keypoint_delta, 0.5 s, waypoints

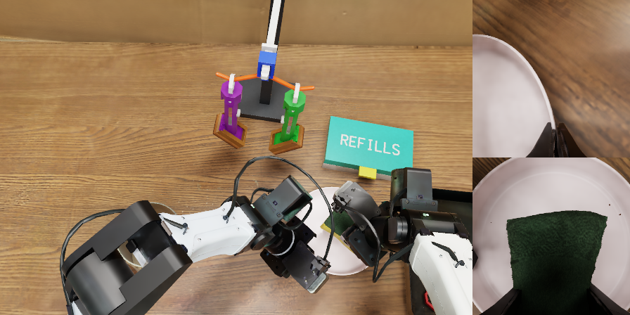R 232 796 248, -22 93 29, 74 -3 67, 40. L 156 846 204, 62 76 -20, -65 37 -66, 4. Camera 867, 1 89 46, 100 -1 0

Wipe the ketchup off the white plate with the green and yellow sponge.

R559463495549499542496502478 L450481501512500533500504533
